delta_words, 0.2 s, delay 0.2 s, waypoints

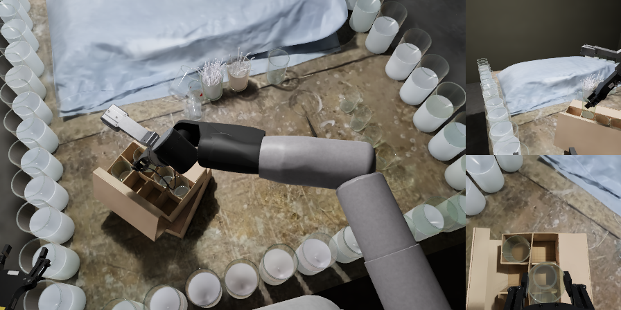R -223 889 382, -43 85 31, 58 0 82, 48. L -426 800 127, 9 26 96, 100 0 -9, 70. Camera 1093, 0 92 40, 100 0 0

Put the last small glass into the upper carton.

R down 19 near 1 tipaway 0 close 11
